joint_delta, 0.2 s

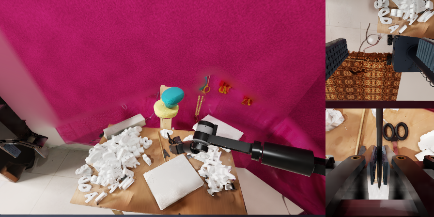R joints -31 76 -69 34 48 55, 598 -67 80, 54 19 -82, 33 -94 -1, 8. L joints -20 6 -112 80 -106 151, 375 425 376, 1 -2 -100, 0 -100 2, 84. Torso joints 270. Base. Camera 107 0 838, 73 0 -68, 0 -100 1

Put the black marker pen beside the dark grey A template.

R499560606521460468495 B500500500
